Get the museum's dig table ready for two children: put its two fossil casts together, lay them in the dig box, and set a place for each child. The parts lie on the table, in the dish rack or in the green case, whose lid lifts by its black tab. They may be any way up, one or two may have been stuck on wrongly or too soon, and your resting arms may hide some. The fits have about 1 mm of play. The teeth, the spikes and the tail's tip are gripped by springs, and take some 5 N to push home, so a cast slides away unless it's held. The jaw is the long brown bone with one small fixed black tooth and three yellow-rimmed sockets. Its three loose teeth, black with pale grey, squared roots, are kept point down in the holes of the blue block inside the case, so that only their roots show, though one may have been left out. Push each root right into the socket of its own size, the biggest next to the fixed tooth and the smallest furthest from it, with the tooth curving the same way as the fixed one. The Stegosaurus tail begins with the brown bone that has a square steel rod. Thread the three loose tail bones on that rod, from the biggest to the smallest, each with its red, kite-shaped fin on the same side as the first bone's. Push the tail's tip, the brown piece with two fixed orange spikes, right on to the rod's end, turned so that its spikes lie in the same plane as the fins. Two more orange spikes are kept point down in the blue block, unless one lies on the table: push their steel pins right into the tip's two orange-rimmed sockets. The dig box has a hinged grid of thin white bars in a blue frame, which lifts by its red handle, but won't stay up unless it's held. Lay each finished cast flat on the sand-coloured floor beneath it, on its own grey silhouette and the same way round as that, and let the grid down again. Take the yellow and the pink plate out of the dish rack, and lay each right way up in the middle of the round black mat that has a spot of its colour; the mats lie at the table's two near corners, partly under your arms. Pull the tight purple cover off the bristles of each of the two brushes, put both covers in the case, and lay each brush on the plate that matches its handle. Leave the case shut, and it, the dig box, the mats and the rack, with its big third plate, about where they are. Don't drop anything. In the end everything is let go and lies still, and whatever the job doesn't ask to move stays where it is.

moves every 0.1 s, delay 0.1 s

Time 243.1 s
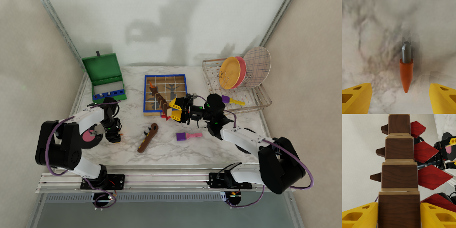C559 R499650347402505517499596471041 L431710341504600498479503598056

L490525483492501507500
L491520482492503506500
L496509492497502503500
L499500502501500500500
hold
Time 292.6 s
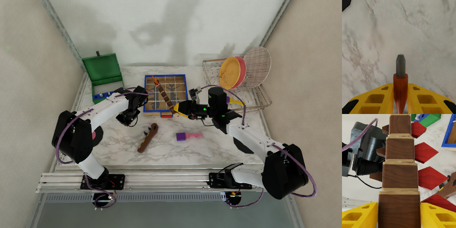C559 R507657351406529520534589531041 L445690351467593515559508580012

R507521506539483486490 L495471471494544519490
R509522508539484485490 L499471476495543519490
R510524510539484484490 L503470480497543518490
R510524511538485484490 L507469485498542518490
R510525512538485483490 L511468489499542517490
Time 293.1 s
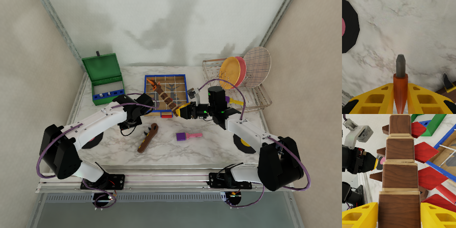C559 R510664355409536520538556574041 L449679343465589529590523538012

R511529510537485483490 L514469492499542517490
R512533509537486483490 L518469496500542516490
R512531509537486484490 L520471497499542516490
R511530509537487484490 L522473498499542516490
R510529507532488486490 L525476500500541515490
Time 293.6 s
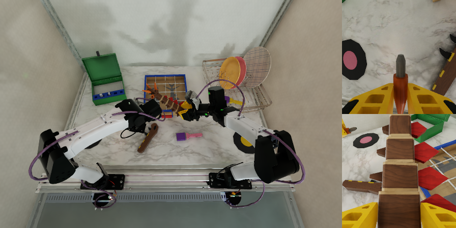C559 R514670359412541523529507595041 L457671340470586542591539486012

R509528506527490488490 L527479502500540515490
R507523504519492491490 L529483512501532510490
R506520502513495493490 L533487522502524505490
R505517500505497495490 L530492526502515502490
R504517498499500497490 L527496525502509500490
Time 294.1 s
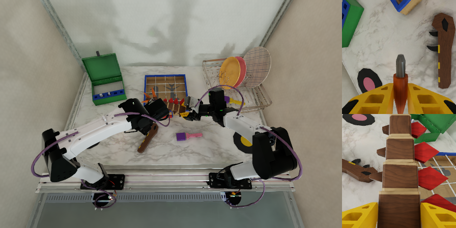C559 R515674362414543527517474595041 L467665342478584549572548450012

R504516498497500498490 L521497520503504498490
R504516497496500498490 L516497516503502497490
R502514496496500499490 L512497511504500496490
R499512495496500499490 L511497508504498495490
R499512495495500499490 L510497507504499495490
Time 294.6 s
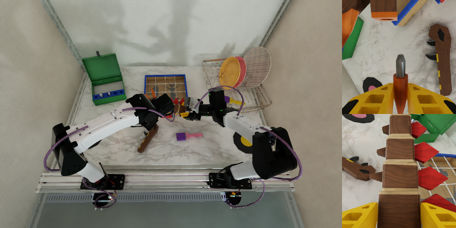C559 R515674362414543528517471594041 L472665346479584549568549445012

R500512495495500499490 L510497507504500495490
R501512496495500500490 L504498505502500498490
R501512496495500500490 L499498502501500501490
R501512496495500500490 L499498502
R500512495495500500490 L501498502
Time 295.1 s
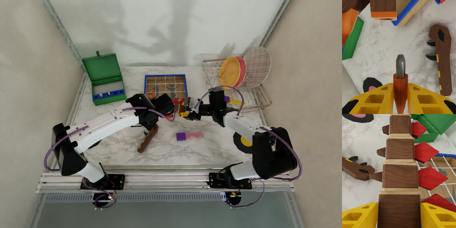C559 R515674362414543529517471594041 L472665346479584549568549445012

R500512495495500500490 L501498502
R500512495495500499490 L501498503
R501513495495500499490 L501498502
R501513495494500499490 L501498502
R501513495494500499490 L501498503
R501513495494500499490 L501498503
R501513495494500499490 L501498502
R501513495495500499490 L501498502
R501513495495500499490 L501498502
R501512495495500500490 L501498503
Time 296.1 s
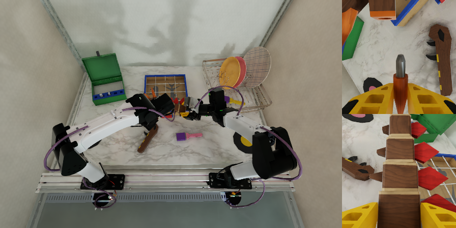C559 R515674362414543529517471594041 L472665346479584549567549445012

R501510496495500500490 L501498503
R501509496496500500490 L501498502
R500508496496500500490 L501498502
R500508496496500500490 L501498502
R500508496496500500490 L501498502
R500508496496500500490 L501498502
R500508496496500500490 L501498502
R501508496496500500490 L501499502
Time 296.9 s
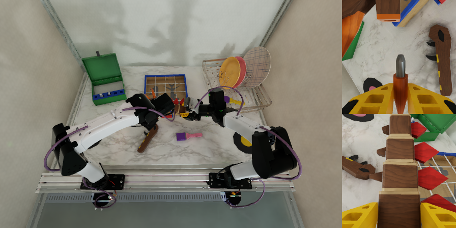C559 R515675362415544528517472594041 L472665346479584550567549445012

R501508496496500500490
R501508496496500500490
R500508496496500500490
R500508496496500500490
R500507496496500500490
R500506497497500500490
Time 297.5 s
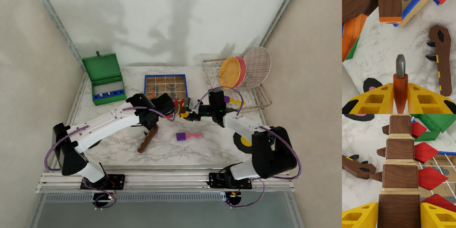C559 R515675362415544528517472595041 L472665346479584550567549445012

R500506497497500500490
R500506497497500500490
R500506497497500500490
R500506497497500500490
R500505498
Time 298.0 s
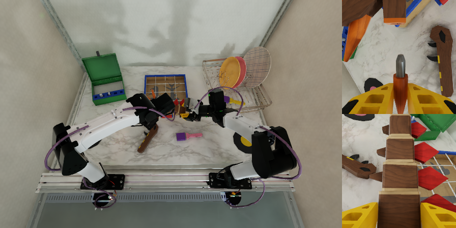C559 R516676362415544528517473595041 L472665347478584550567550445012

R500502499
hold
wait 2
L507500508501499497490
R500500500 L514500515503498494490
L516502518502496494490
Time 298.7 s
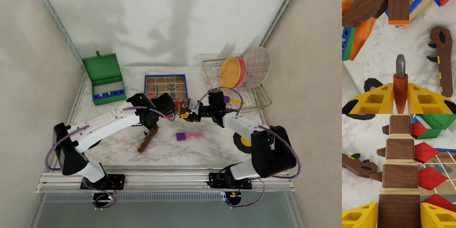C559 R516677362415545527517474595041 L472665347479584550567550446012

L514503519502495494490
L511502514502497495490
L507501508501499496490
L505500504501499496490
L505499504501499496490
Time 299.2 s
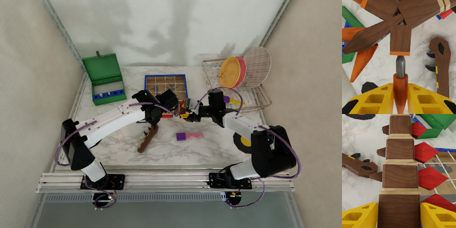C559 R516677361415545527517475595041 L475666351478584550570549449012

L501500501500500499490
L497501498498501502490
L496502498498501502490
L497502498
L498501498
L498501498
L498501499
L498501499
L498501498
L498501498
L498501498
L498501499
L498501499
L498501499
L498501499
L496501497
L495501496498500503490
L496501496
L497501498499500502490
L498500499
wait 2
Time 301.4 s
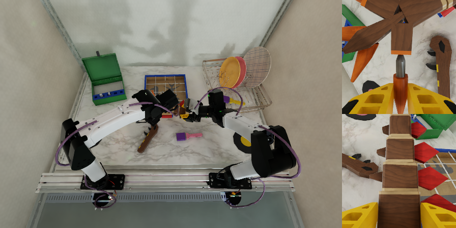C559 R515677361415545527517475595041 L475666351477584550570550448012

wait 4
R495500496500498500490 L500500499
R490500492500496500490 L501500500
R492500494
R495500496500498500490
R498500498
R498500498
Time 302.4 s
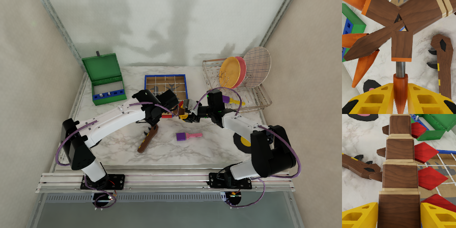C559 R514677360414545525515475596041 L474666351476584549569550448012

R498500498
R498500498
R498500498
R498500498
R498500499
R498500498
R498500499
R498500499
R498500499
R498500499
R498500499
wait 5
R498499497500498501490 L505499506499501499490
R496498494500496501490 L510498512498502499490
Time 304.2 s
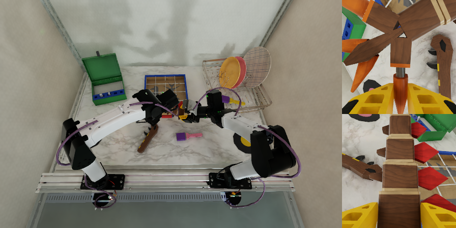C559 R514677360414545524514475596041 L475666351476584549569550448012

R492496485500491503490 L520495520502502495490
R488494477500487505490 L527492526507502490490
R483491466499481508490 L536488534513502484490
R478489456499475510490 L544484540517501479490
R475487450499472512490 L544483539517501479490
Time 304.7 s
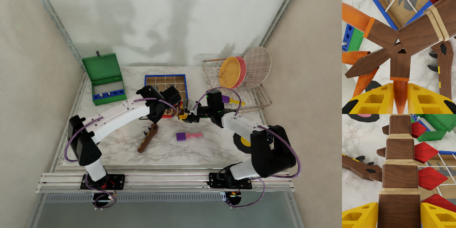C559 R514677360414545525515476596041 L476665354474584548568551447012

R472485444499468513490 L543483538517501479490
R475486449499471512490 L521492516507501489490
R478488454499474511490 L499501496497502499490
R489494478500487505490 L500501496497502499490
R503500503501501499490 L503501499499502498490
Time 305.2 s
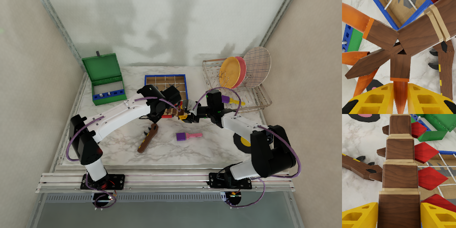C559 R513678359414545523514477596041 L475666353472585545567550445012

R504499505 L505500503501501496490
R503498503 L505500503501501496490
R503498503 L505500503501501496490
R503498503 L505500503501502497490
R503498503 L505500503501502497490
R503498503 L505500503501501497490
R502498503 L505500503501501497490
R501498502 L504500503501501497490
R501498501 L505500503501501497490
R501498501 L505500503501501497490
R501498501 L504500503501501497490
R500498501 L505500503501501497490
R501498501 L505500502501501497490
L504500502501501497490
R500498501 L504500503501501497490
L504500502501501497490
L504500502501501497490
L504500502501501497516
R501499501 L504500502501501497516
L504500502501501497513
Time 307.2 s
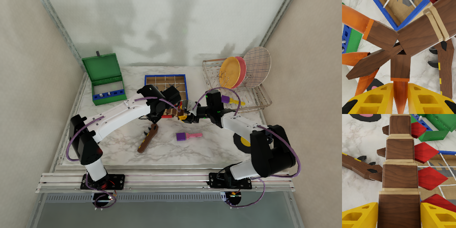C559 R513678359414545523513476596041 L476666353474585546567550446019

hold
L498501497
L497501496
R501493504504501501490 L494487478497499501500
R503487507508501502490 L492473460496497502500
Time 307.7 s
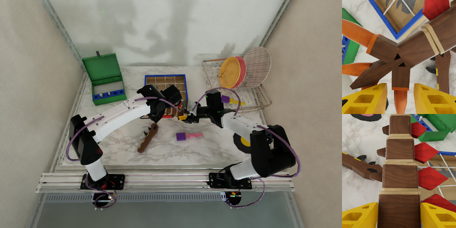C559 R513678359414545523513475596041 L477665354476585547568549446026

R503488507508501502490 L496476461495504501500
R503488507507501502490 L502483465494511500500
R508491507501507500490 L504504487492519498500
R514495507496513499490 L508522504490525497500
R527490512492525498490 L519541515488532496505
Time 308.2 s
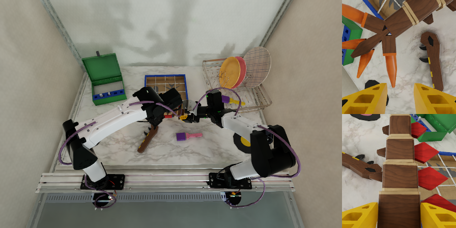C559 R514677360414545525514474595041 L479661347482587546563546438026

R538487516488534498490 L530549524488537493505
R546481519486540499490 L538546525489541489500
R548480521485543500490 L543544525490544487500
R550485520482545500490 L543544523491542487500
R550485519482545500490 L541545520491540488500
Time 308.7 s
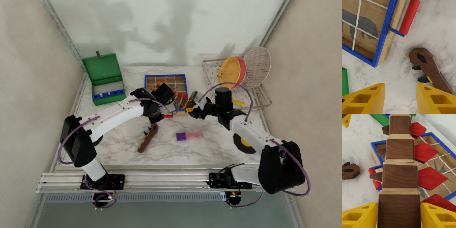C559 R526669366428549549547483587041 L485677356505593537536533413030

R553485519483546499490 L536546514492532490500
R554485517483546499490 L532546511494525492500
R555492517482547498490 L526541505495517494500
R556498517480547497490 L521536502496511495500
R556499516481547497490 L515527500497507496500
